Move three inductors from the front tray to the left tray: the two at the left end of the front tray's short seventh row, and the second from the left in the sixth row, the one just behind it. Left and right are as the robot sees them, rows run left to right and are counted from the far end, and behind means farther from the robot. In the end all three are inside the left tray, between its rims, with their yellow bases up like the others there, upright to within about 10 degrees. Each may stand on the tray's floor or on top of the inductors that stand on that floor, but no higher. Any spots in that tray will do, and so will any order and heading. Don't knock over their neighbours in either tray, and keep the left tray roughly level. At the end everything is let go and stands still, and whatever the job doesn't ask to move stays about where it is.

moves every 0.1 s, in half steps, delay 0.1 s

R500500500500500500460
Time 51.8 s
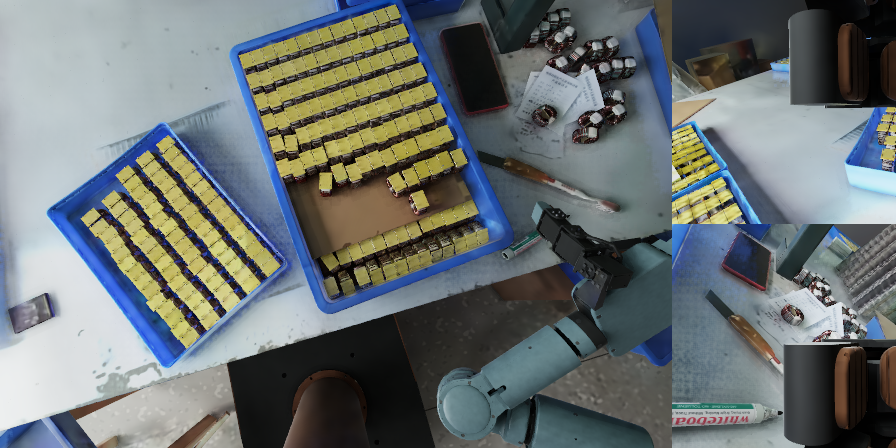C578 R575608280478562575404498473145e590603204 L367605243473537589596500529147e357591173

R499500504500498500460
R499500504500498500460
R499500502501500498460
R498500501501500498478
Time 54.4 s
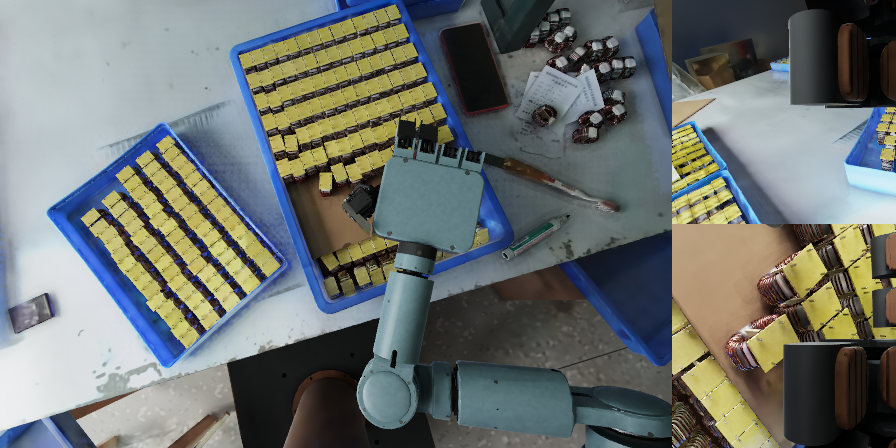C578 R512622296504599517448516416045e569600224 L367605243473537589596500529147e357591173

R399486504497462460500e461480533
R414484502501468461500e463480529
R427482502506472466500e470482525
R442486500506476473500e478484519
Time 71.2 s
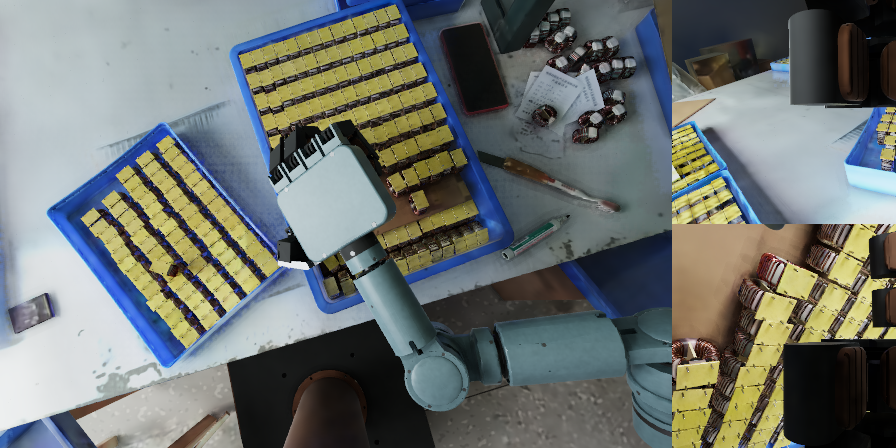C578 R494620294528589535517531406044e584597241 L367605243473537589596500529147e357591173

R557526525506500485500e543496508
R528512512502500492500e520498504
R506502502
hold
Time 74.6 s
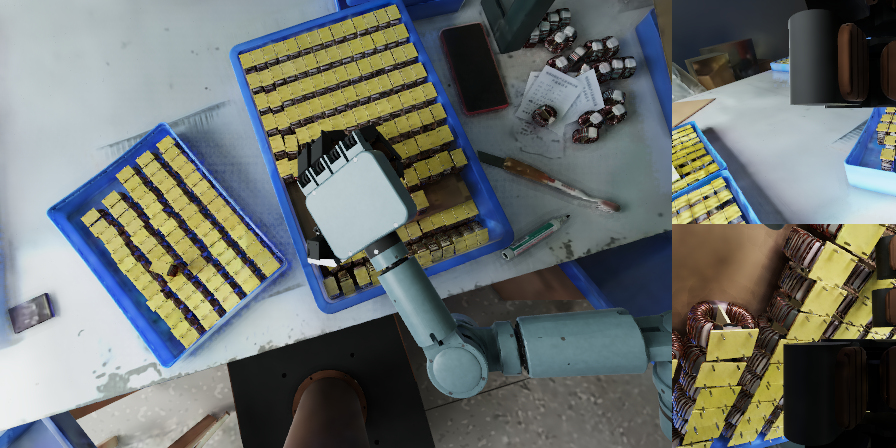C578 R502626296535586538519533407046e590598241 L367605243473537589596500529147e357591173

R499500502
R499500504
R499498504
R499498504
R499502504500500500492
R499502504500500500492
R499502504
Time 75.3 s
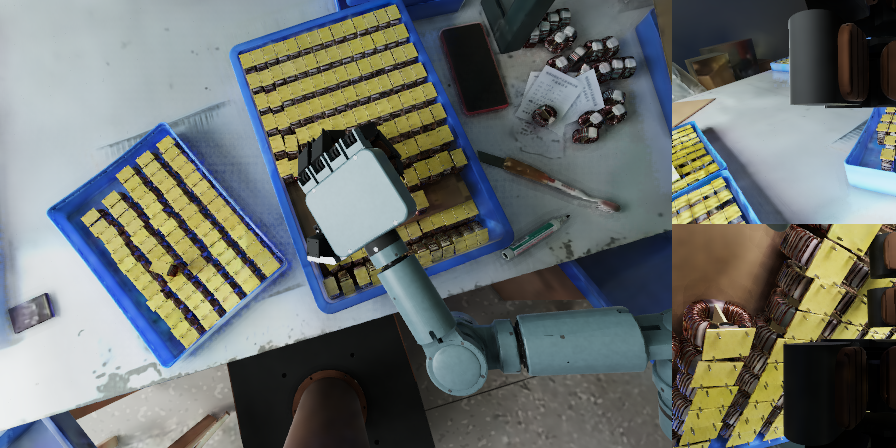C578 R502626297535586537519533407039e590597242 L367605243473537589596500529147e357591173

R496502505
R497502503
R499502504
R499502504
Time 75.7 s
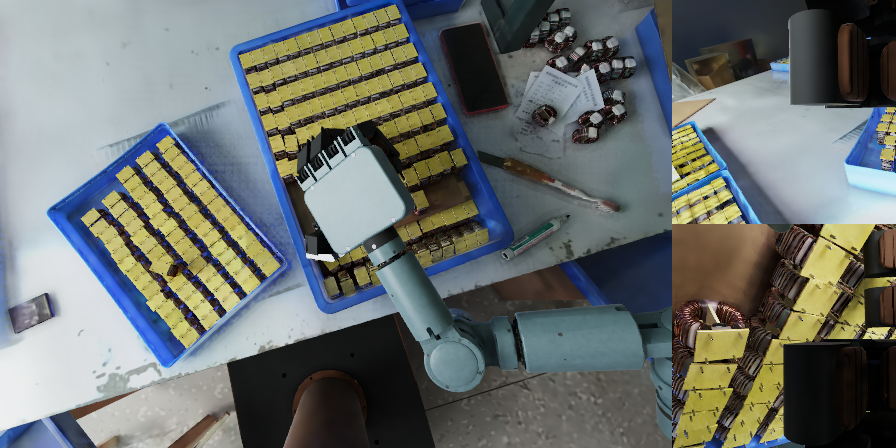C578 R502627298535586538519533407036e589597242 L367605243473537589596500529147e357591173

hold
hold
hold
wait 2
R499502502500500500480
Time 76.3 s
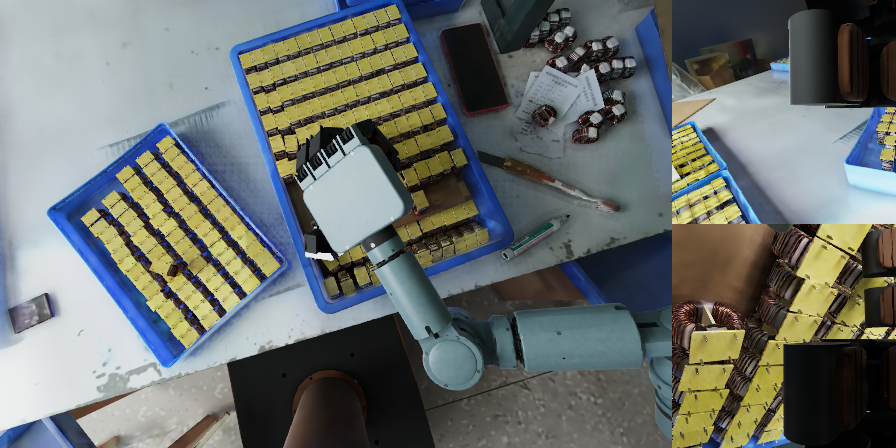C578 R501627298535586538519533407036e589597242 L367605243473537589596500529147e357591173

R499502502500500500480
hold
hold
hold
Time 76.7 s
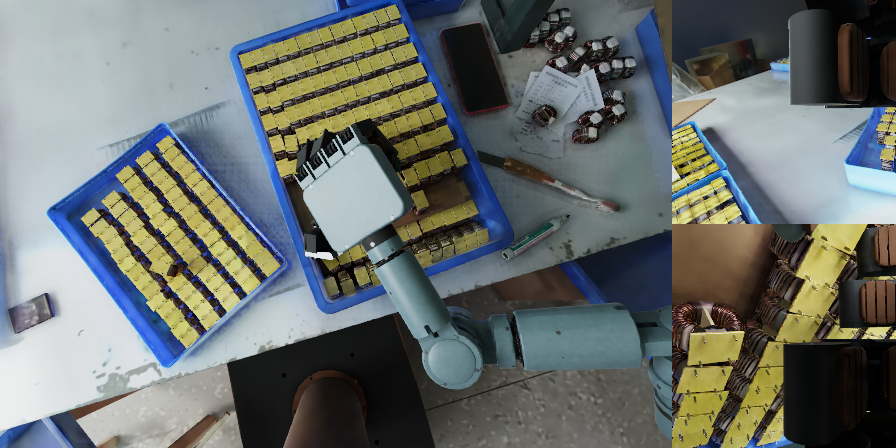C578 R501627298535586537519533407020e589597242 L367605243473537589596500529147e357591173

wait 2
R500494500
R500488500
R500476500
R500466500
R498456499
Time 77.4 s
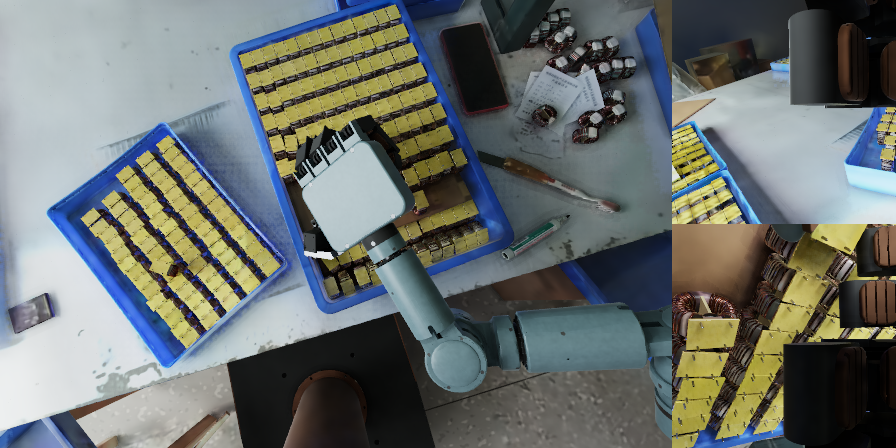C578 R502622298535586537519533407020e589597243 L367605243473537589596500529147e357591173

R498448499
R483446495
R468446489
R478468491
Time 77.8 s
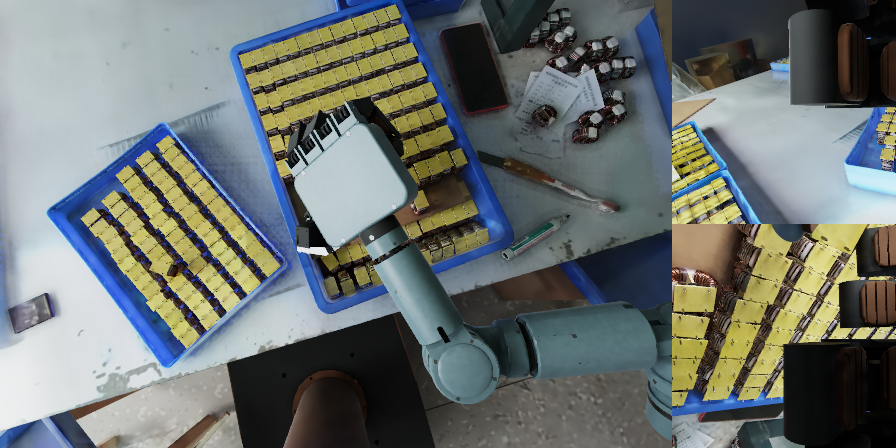C578 R499611297536585538520532407020e588597243 L367605243473537589596500529147e357591173

R493492496
hold
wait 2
R496500501e499500502
R484496499503496503500e494498505
